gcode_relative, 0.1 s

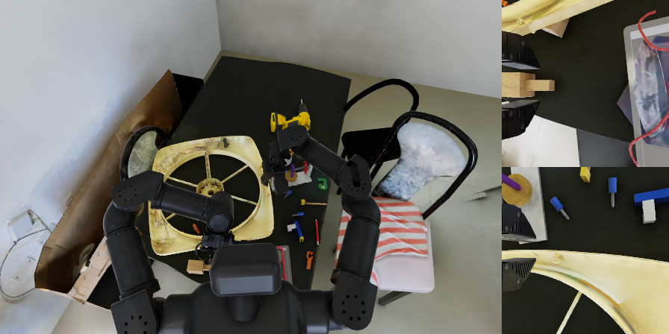R 542 -115 130, 17 1 -99, -9 100 -1, 25. L 222 124 86, 4 23 -97, -99 10 -2, 41. Camera -105 -22 1185, 57 -1 -82, -4 -100 -2

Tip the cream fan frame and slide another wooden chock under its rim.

T1 G91 G1 X0.3 Y-0.1 Z-0.5 A0.0 B0.0 C0.0 S25.7
T2 G91 G1 X-0.1 Y-0.5 Z-2.1 A0.2 B-0.1 C-0.2 S40.0
